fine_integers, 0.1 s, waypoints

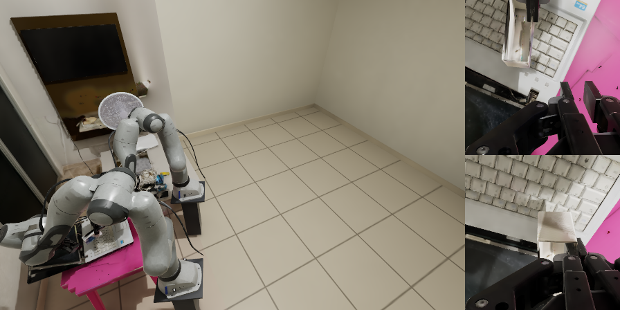R 413 86 144, 24 27 -93, -73 68 0, 3. L 444 194 195, -28 -36 -89, -79 61 0, 17. Camera -271 858 1240, -6 -79 -62, -100 8 0
41337,8567,14392,-11151,25658,2130,260,44438,19441,19471,11975,-24252,2801,1713

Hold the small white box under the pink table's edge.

40975,9737,14275,-11480,25503,2066,9,44436,19353,19454,11967,-24260,2803,1680
